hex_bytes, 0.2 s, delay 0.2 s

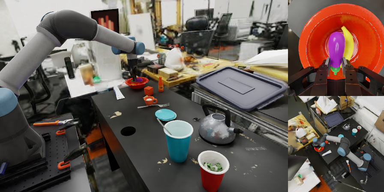R -107 400 1172, 0 100 0, -24 0 -97, 22. Camera 462, -4 43 90, 100 9 0

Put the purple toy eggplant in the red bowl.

7F67F57DF8008008009D7
